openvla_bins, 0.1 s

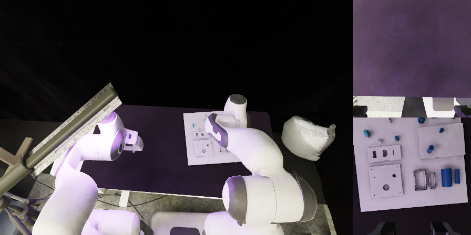R 258 86 1104, 1 58 82, 100 2 -3, 33. L -253 157 1003, 1 56 83, 100 5 -5, 78. Camera 1215, -3 -56 -83

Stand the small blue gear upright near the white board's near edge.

129 122 136 128 128 128 108 128 128 128 128 128 128 255
